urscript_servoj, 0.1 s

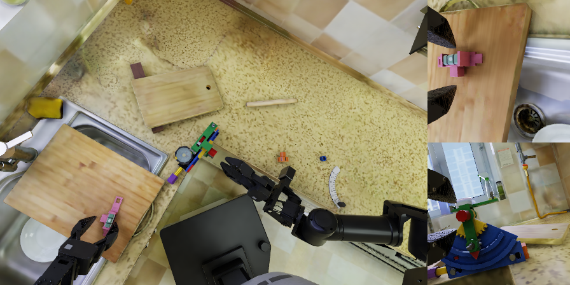R joints -2 -57 62 -126 -140 -27 30, 382 -71 130, 85 53 0, -15 22 -96, 41. L joints -56 96 -85 -125 -111 -30 2, 346 339 44, 39 -30 -87, 61 79 0, 58. Camera 363 79 799, 13 -20 -97, -36 -92 14
servoj([-0.0301, -0.9927, 1.0776, -2.1952, -2.4364, -0.4673, 0.5319]) # right
rq_move(142) # right
servoj([-0.9761, 1.6839, -1.4883, -2.1821, -1.9299, -0.5224, 0.0418]) # left
rq_move(95) # left

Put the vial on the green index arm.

rq_move(140) # right
servoj([-0.9723, 1.6652, -1.4932, -2.1695, -1.9319, -0.5185, 0.0317]) # left
rq_move(107) # left
